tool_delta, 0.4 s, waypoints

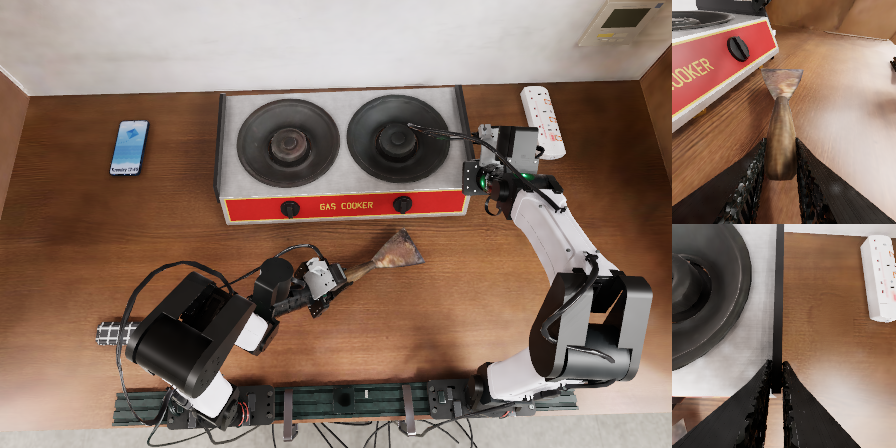R 288 778 419, -2 81 58, 100 -1 4, 8. L 11 852 209, 82 42 39, 43 -1 -90, 30. Camera 899, -1 93 36, 100 1 0

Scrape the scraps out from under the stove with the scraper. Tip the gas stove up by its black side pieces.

R529499488500509500492 L501507496497501501470
